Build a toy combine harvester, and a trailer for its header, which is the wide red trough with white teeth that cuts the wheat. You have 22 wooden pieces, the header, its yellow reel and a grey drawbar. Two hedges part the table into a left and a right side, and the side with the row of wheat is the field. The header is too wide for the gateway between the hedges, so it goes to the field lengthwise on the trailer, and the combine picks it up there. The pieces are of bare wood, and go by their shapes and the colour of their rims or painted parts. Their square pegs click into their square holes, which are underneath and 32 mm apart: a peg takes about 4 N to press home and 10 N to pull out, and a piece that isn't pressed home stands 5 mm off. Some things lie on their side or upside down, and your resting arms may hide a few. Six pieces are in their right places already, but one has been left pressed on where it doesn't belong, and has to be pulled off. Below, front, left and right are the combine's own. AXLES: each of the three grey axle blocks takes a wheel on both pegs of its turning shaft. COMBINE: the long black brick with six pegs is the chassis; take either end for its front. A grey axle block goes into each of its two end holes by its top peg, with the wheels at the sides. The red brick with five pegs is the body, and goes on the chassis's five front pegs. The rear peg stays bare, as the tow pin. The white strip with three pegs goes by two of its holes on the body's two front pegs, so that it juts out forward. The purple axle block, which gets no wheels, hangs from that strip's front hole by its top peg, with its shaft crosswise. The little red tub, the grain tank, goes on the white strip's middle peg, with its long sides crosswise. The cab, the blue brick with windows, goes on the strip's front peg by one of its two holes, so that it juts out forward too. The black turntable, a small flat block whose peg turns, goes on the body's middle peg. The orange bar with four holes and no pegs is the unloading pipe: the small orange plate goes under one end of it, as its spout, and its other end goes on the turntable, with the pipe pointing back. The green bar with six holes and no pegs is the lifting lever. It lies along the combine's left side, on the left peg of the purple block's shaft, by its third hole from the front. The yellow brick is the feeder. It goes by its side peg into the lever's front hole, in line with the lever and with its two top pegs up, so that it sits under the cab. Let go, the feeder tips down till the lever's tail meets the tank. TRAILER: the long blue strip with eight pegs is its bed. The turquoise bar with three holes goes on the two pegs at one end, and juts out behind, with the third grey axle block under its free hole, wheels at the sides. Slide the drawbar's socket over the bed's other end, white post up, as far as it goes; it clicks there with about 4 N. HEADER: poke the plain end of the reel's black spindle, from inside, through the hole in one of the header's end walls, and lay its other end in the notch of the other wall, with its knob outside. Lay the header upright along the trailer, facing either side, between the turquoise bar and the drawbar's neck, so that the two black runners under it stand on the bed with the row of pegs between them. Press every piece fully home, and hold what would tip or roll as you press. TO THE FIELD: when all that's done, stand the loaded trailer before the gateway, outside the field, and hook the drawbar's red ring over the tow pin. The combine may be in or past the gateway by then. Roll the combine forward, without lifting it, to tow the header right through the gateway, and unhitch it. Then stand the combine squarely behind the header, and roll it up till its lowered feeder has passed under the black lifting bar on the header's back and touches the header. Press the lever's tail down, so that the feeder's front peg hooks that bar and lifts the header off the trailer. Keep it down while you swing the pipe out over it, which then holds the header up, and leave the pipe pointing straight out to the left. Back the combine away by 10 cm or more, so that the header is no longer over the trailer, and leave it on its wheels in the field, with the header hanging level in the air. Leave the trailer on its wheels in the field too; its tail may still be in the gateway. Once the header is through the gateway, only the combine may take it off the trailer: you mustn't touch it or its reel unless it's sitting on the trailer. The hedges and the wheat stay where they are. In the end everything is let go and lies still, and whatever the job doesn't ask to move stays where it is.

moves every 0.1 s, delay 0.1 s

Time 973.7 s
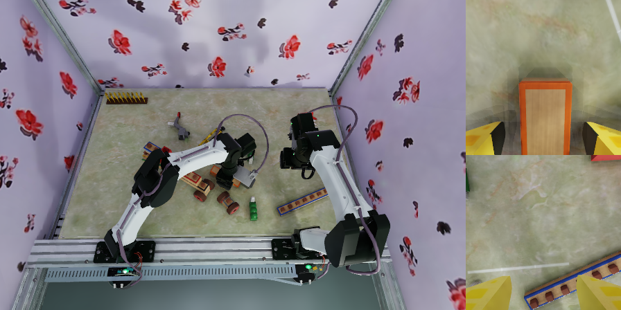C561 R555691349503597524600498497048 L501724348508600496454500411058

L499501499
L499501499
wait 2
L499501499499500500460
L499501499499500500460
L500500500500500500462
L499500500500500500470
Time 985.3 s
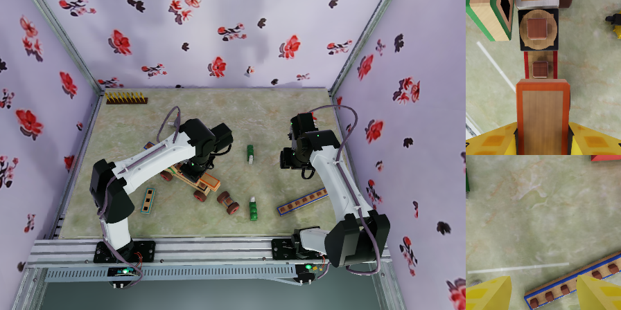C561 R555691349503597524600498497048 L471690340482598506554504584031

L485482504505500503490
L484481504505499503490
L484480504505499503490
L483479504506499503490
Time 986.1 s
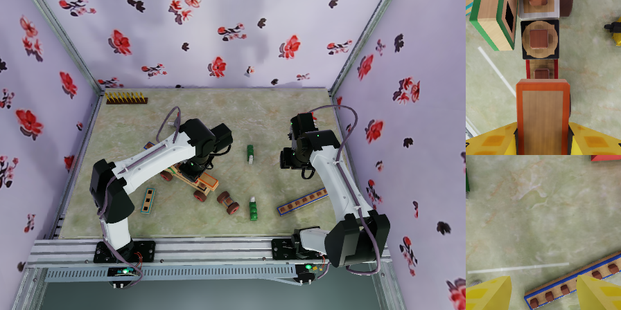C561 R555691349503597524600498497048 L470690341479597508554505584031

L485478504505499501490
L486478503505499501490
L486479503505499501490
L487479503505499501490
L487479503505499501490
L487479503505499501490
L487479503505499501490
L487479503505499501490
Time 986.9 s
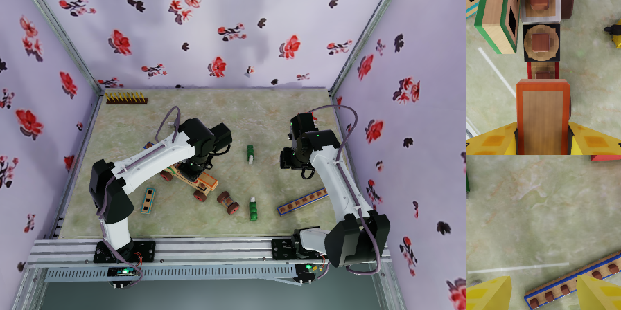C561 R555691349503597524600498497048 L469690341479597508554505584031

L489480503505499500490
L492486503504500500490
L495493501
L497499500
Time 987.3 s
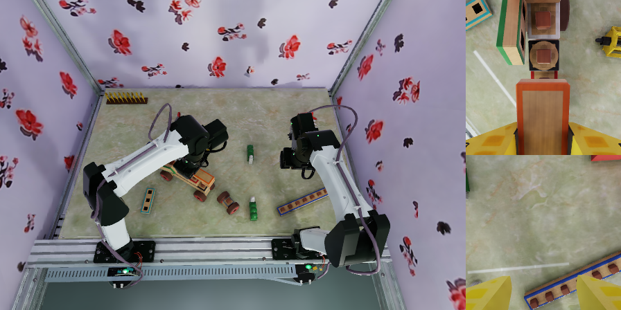C561 R555691349503597524600498497048 L467684342479597513553500585031

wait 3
L495504503498499502490
L492508506497499504490
L489511509497499505490
L489514509496499506490
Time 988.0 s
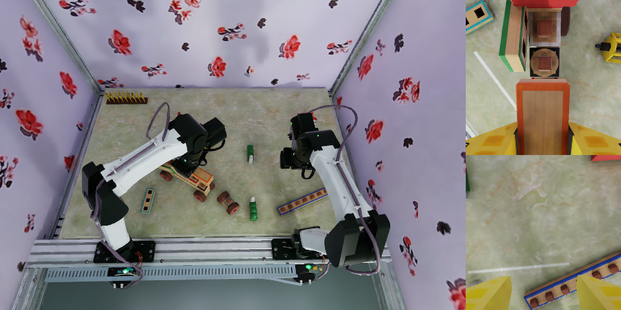C561 R555691349503597524600498497048 L465684343478597513551500586031

L491517507495501507490
L493517505494502507490
L495520503494502507490
L496520502494502506490
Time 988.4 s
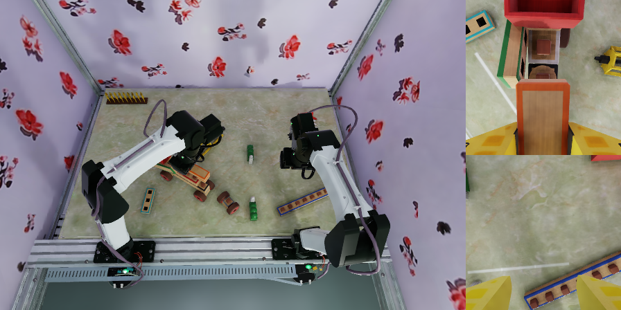C561 R555691349503597524600498497048 L462685346476596512549501587031

L496521502495502506490
L497520501495502506490
L498523500495503506490
L499525500495503505490
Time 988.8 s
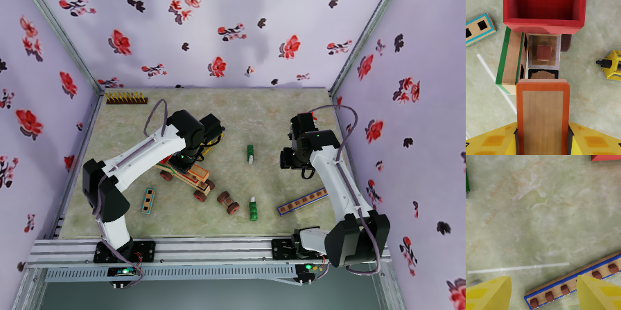C561 R555691349503597524600498497048 L461686346475596511548503587031

L500524500495503505490
L502521502496502503490
L503518503497502503490
L503518503497502503490
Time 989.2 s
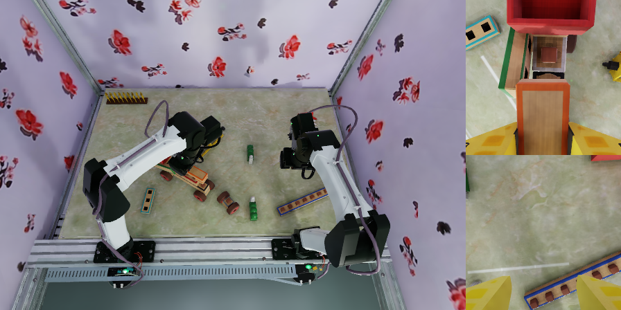C561 R555691349503597524600498497048 L460687345473596510549505587031

L503518503497502503490
L503518503497502503490
L503518503497502503490
L503516502497502502490
L502510502
L502503501
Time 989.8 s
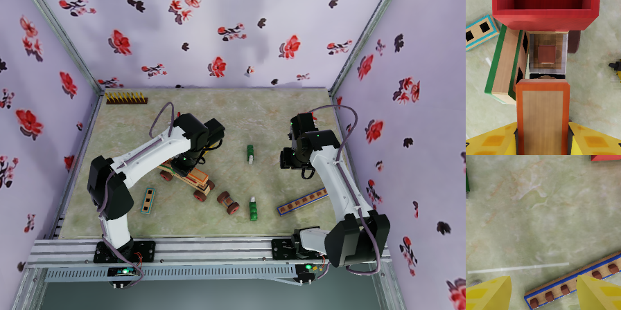C561 R555691349503597524600498497048 L461692346470595507549509586031

hold
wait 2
L500501500
L499501501
hold
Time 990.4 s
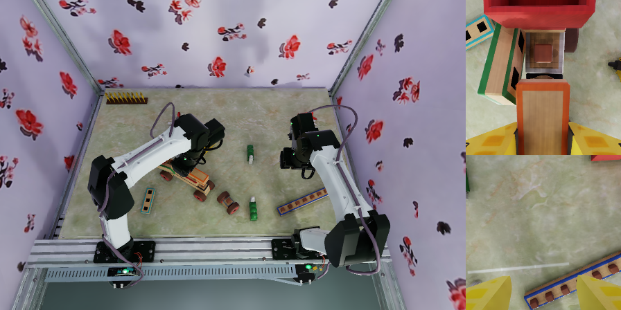C561 R555691349503597524600498497048 L461692346471595507550509586031

hold
hold
hold
hold
L502499499
L503499498
L503499498
L503499498
L503499498
L503499498
L503499498
L502499498
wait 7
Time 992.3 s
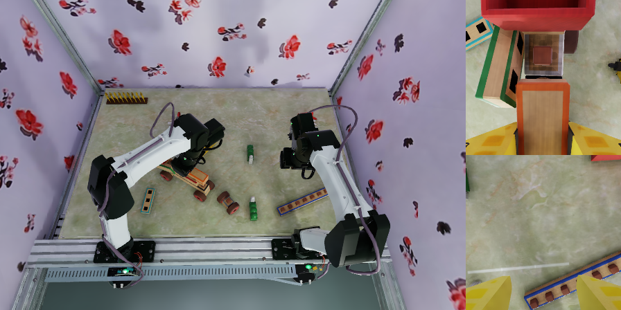C561 R555691349503597524600498497048 L461692346471595507550509586031

L501501499
L501503500
L500504500
L500506500
L501507500
L501508499
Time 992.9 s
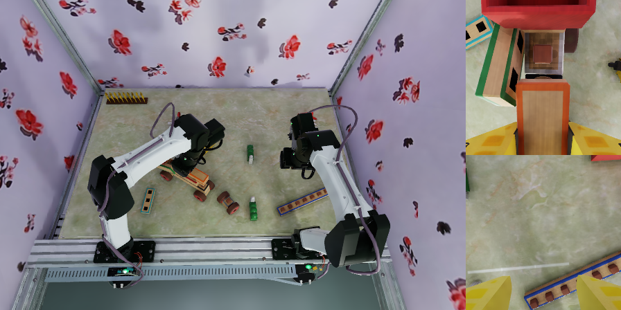C561 R555691349503597524600498497048 L461692346471595507550509586031

L500507499
L499506497499501500490
L498505497
L498504497499500500490
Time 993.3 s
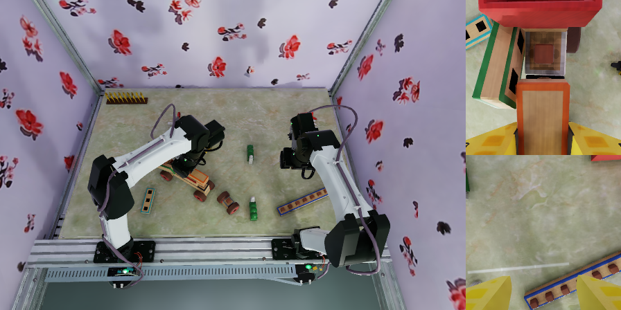C561 R555691349503597524600498497048 L461694346470595507550509586031

L498503497
L498501497
L497501496
L497501496
L496501496
L496501495
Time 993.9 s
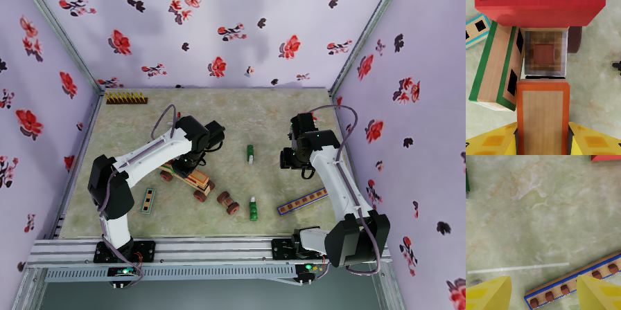C561 R555691349503597524600498497048 L461694346470595507550509586031

L497501496500500498490
L497502496501500496490
L498503497503501495490
L499503497503501494490
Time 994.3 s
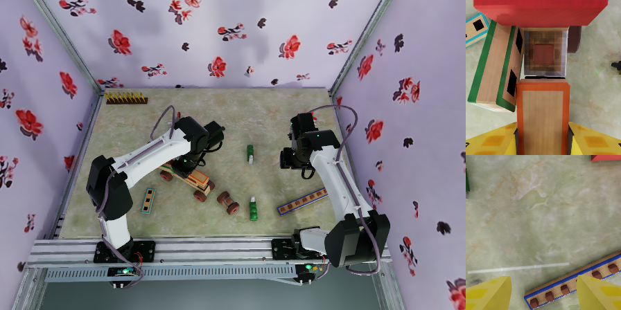C561 R555691349503597524600498497048 L461695346472596508550507586031

L499503498503501494490
L500502499503501495490
L500502499501501496490
L500502499
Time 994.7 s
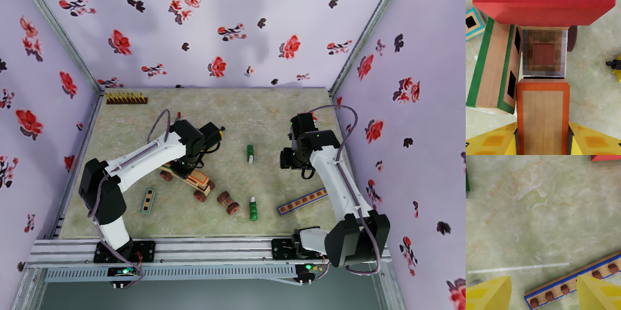C561 R555691349503597524600498497048 L461695346475596512550502586031

L500502499
L500502499
L500502499
L501501498
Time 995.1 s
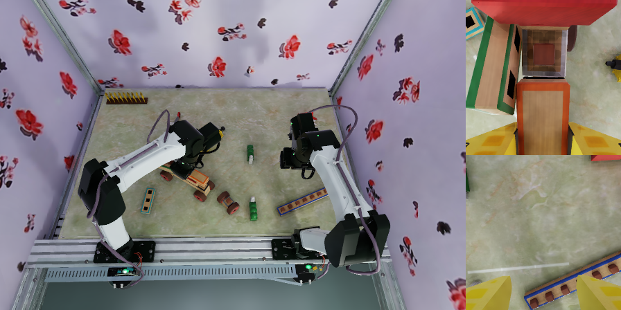C561 R555691349503597524600498497048 L461695346476596513550501586031

hold
hold
hold
hold
L502505498498500500490
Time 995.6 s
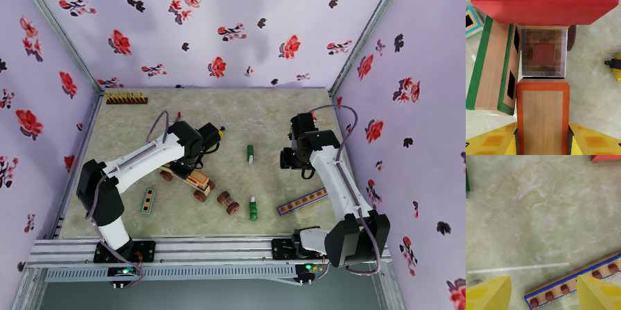C561 R555691349503597524600498497048 L461695346477596513551500586031

L503511496496499500490
L503515494495499500490
L504519493493499500490
L504520492492499500490
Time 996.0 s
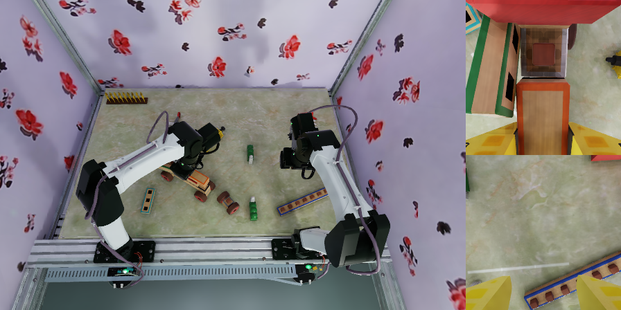C561 R555691349503597524600498497048 L461696345478597513551500586031

L504523491490499500490
L504523491491499500490
L504523491491499500490
L505523490491499500490
L505523491491499501490
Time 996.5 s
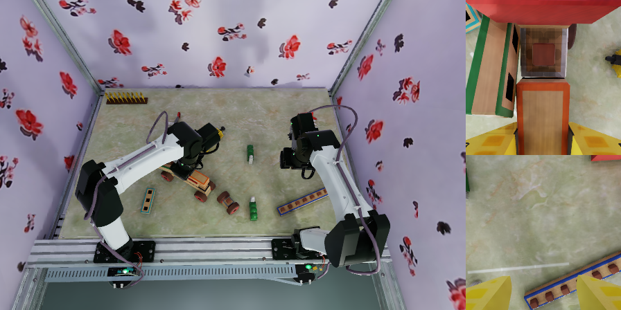C561 R555691349503597524600498497048 L461696345479597513551500586031

L503516494493499501490
L500510497496499502490
L498505500499499502490
L497500502501499502490
L497496502
L498493502
L498493501
L498493501
L498493501
L499493501
L499493501
L498493501
L498493501
L498493501
L498493501
L498493501
L498493501
L498493502
L497494503501500503490
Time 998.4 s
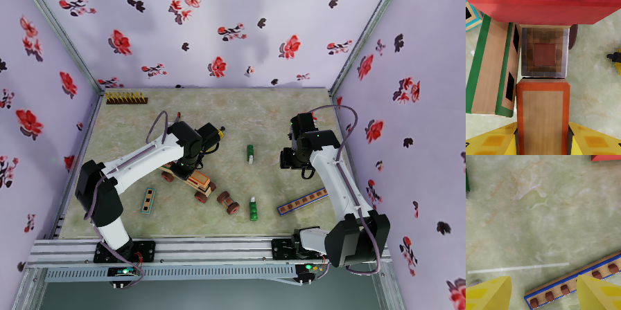C561 R555691349503597524600498497048 L462695345480597511551500586031

L497496504502500503490
L497497505502500503490
L497497505503500503490
L497497505503500503490
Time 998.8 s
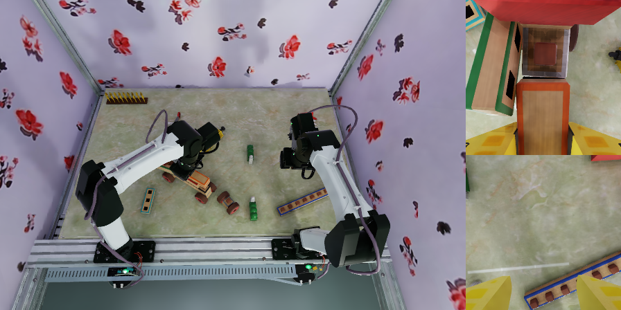C561 R555691349503597524600498497048 L462695344480597510551501586031

L498501503501500502490
L500504500500500500490
L500504500500500500518
L499504501501500501518
L498504502501500501516
L498504502
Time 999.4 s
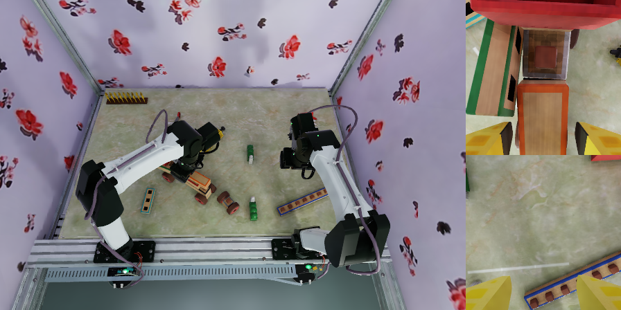C561 R555691349503597524600498497048 L462695344481598509551502586048

L498504502
L498504502
L500496501
L502488500
L504477500
L506469500
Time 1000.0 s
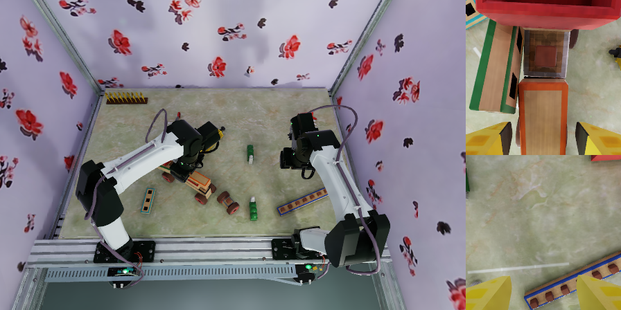C561 R555691349503597524600498497048 L463693344481598510551501586048

L504465503502505498500
L500466507501510497500
L485475505498517498510
L475481503495522499510
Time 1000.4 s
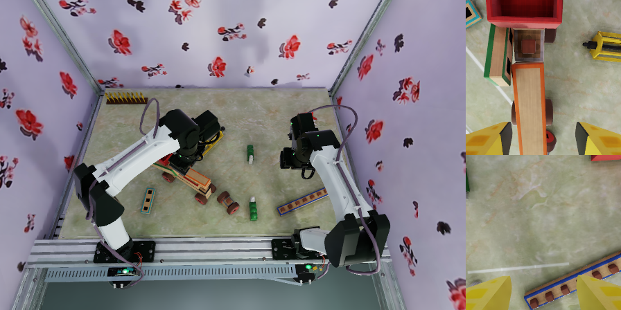C561 R555691349503597524600498497048 L465680346488598515557494582052

L463489498492525500505
L460492493492528500500
L460499486491530501500
L462505484490531501500
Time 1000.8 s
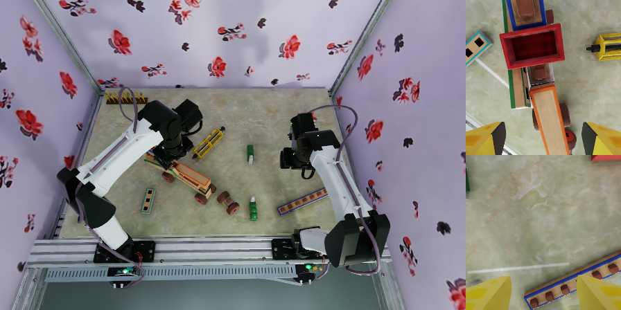C561 R555691349503597524600498497048 L454677346490599511571499571057

L465510482489530500500
L466513482489530499500
L468516479489530497500
L470518478490530496500
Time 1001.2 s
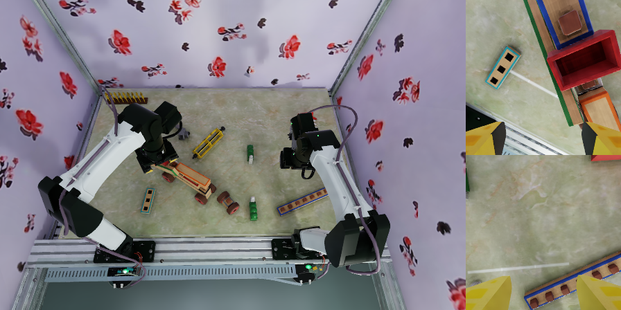C561 R555691349503597524600498497048 L442680341491600501586508550057

L473522477490530495500
L476525478491529493500
L486518488495522493500
L489521489496520492500
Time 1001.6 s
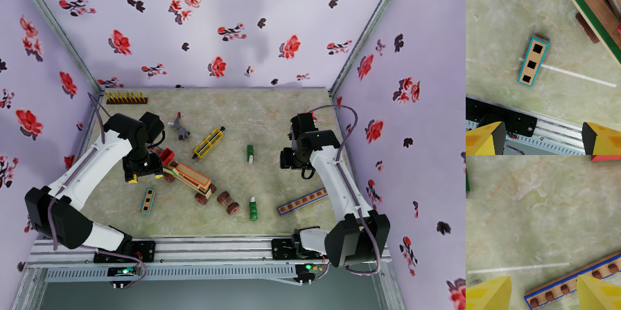C561 R555691349503597524600498497048 L431687332491599489596511526057

L490526489497520492500
L489527487496518493500
L491530488497516492500
L494531490498514492500
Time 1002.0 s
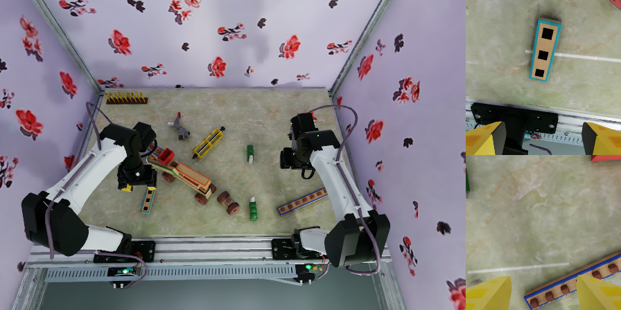C561 R555691349503597524600498497048 L426694326493598481599508508057

L494533489498513492500
L496527493499511493500
L499523497501508494500
L501520499502505495500
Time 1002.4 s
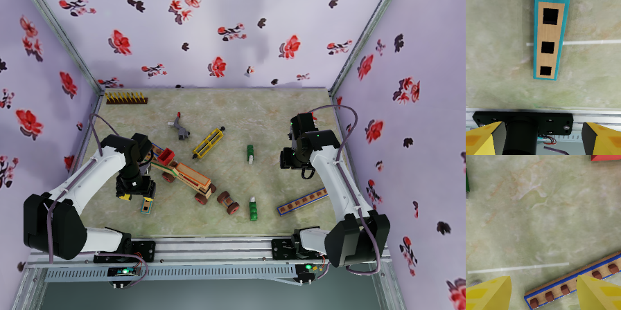C561 R555691349503597524600498497048 L423703320495597475600504497057

L501519500502504495500
L501516500502502496500
L501514501502502496500
L501513500502501497500
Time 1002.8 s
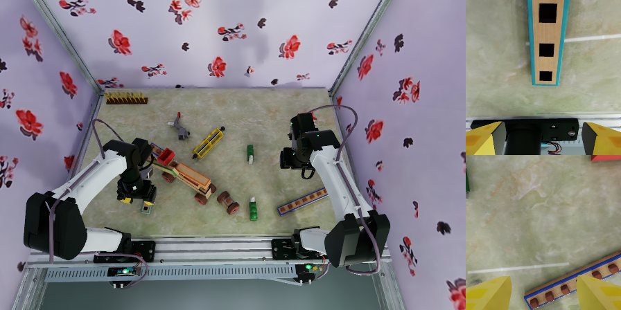C561 R555691349503597524600498497048 L423707319496596474600503493057

L501513500501501497500
L500513499501501497500
L500512500501501497500
L501510500
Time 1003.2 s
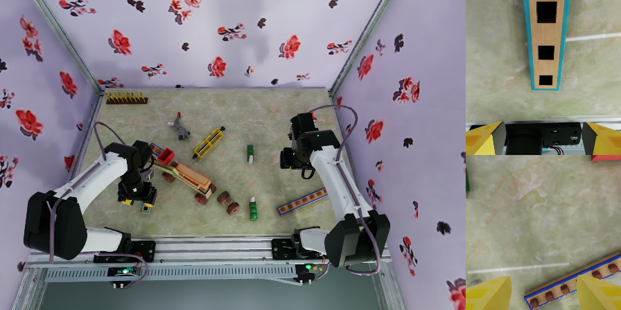C561 R555691349503597524600498497048 L423710318496596473600502492057

L501507501
L502506501
L501505501
L501505500
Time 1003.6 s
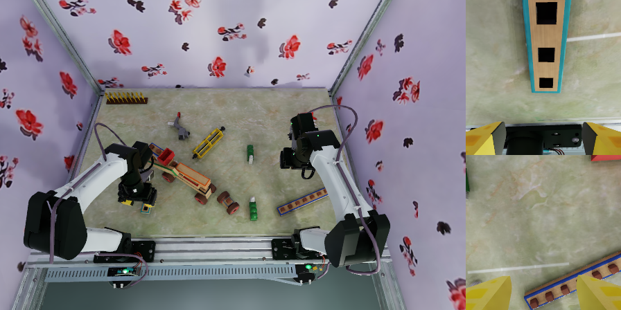C561 R555691349503597524600498497048 L423711318496596474600501491057

L501505500
L501505500
L501505500
L501505500
L501504501
L501502502
L501501502
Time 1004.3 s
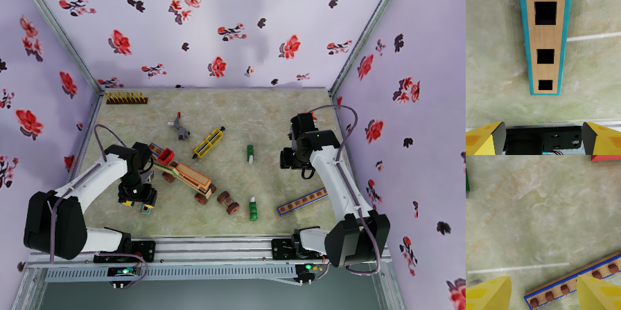C561 R555691349503597524600498497048 L423712318497596474600500491057

hold
hold
hold
L500509499
L500517497
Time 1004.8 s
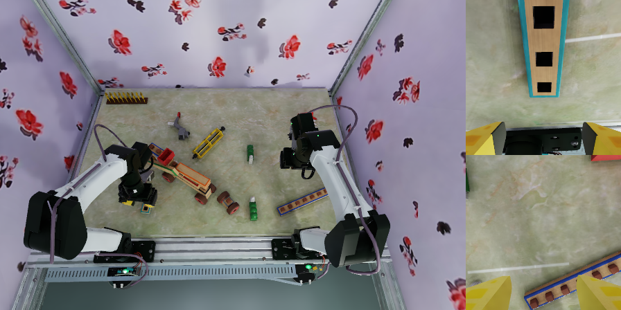C561 R555691349503597524600498497048 L423712318498597474600500491057

L500522497
L501521499500500500500
L502519502
L502514502
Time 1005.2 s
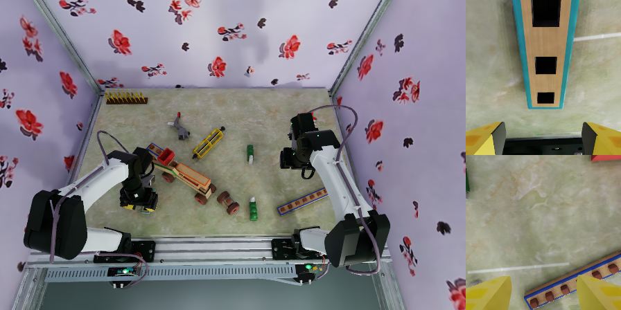C561 R555691349503597524600498497048 L422718316498596474600500491057

L502513501
L502511500
L501512499
L501511498
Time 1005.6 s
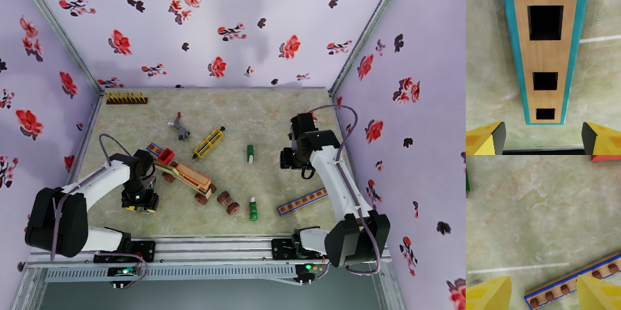C561 R555691349503597524600498497048 L423721316498597475600499491057

L501511498
L501511498
L501509498
L502506499
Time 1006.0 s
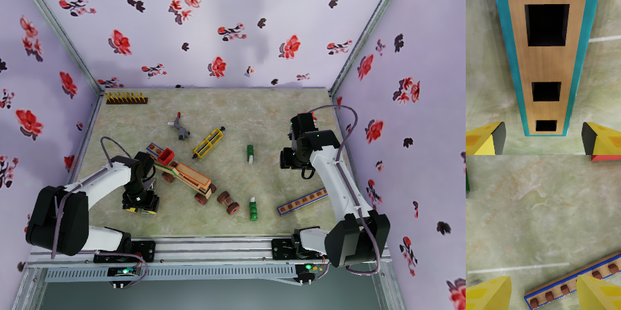C561 R555691349503597524600498497048 L422724316498597475600499491057

L502504500
L501503499
L501503499
L501502498
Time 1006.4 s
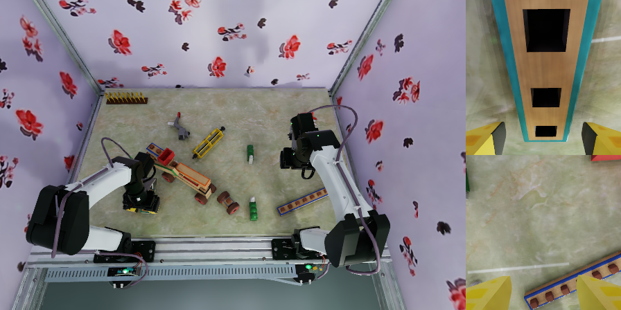C561 R555691349503597524600498497048 L423724316499597475600499491057

L501502498
L501503498
L501503498
L501502498
L501502498
L501502498
L501502498
L501502498498500501460
L501502498498499501460
L501501499499499500463
L501501499499500500471
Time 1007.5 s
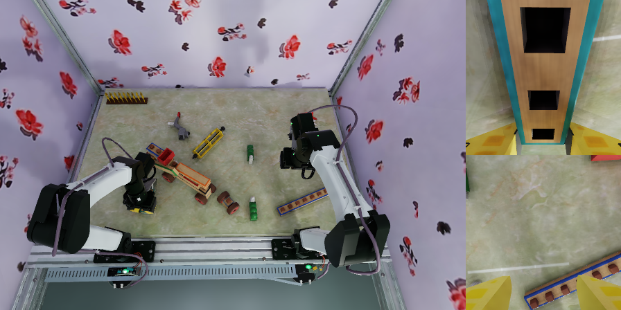C561 R555691349503597524600498497048 L423725316498597474600499491031

L501501499499499501471
L500501499499499501471
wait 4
R493490499500502505500 L500494499
R485481499499505510500 L500487499
R476475500498508516510 L502473505502500500490
R470474500495510521510 L504460511505500499490
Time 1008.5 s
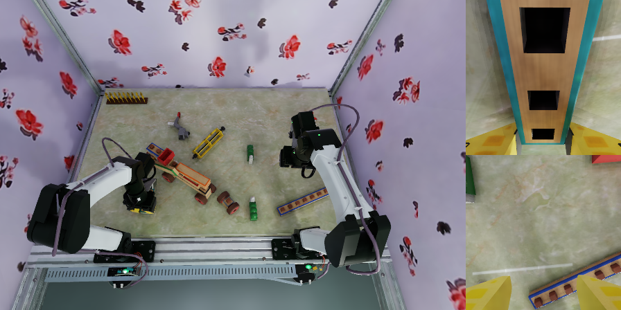C561 R553687350500597526600502494050 L423724316498596474600499492031

R475486496493508517505 L504463511506501498490
R475491494492507516500 L504460511509501497490
R475491493492507516500 L505458508509502497490
R473487496492507517500 L507452513512503496490
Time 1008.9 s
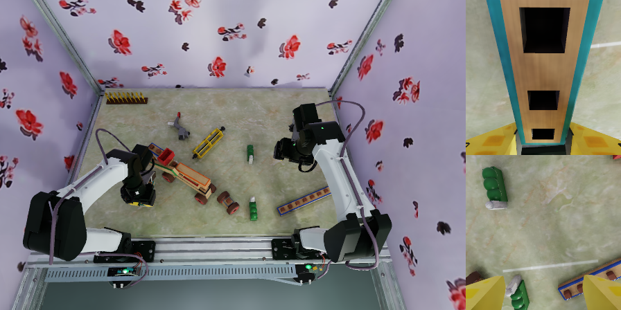C561 R547682351486596523597518484057 L424714320500598481600498492031

R471485497492508518500 L509448513515504494490
R470485497491508518500 L509448510516505493490
R471486496491507518500 L509451506515506493490
R470485495490508519500 L511450505516508493490
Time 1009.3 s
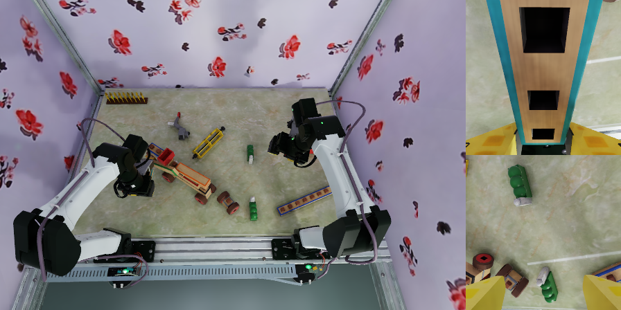C561 R541678352474594521592531476057 L426702325505600495599495489031

R468483495489509520500 L513450504518511492490
R472485495490507517500 L511458502515510493490
R470483496488507519500 L512458502517511492490
R468481495487508520500 L514456503519513492490
